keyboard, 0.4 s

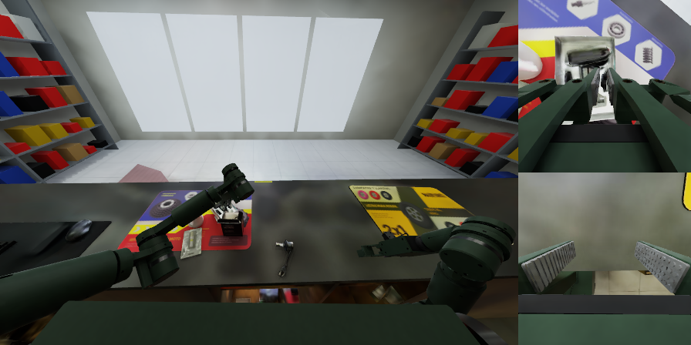R 435 575 268, -1 95 32, 100 1 1, 85. L -164 590 533, -20 90 38, 79 -8 61, 12. Base. Camera 661, 1 59 81, 100 -1 0

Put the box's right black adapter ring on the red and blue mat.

L> d1 f2 w1 q1
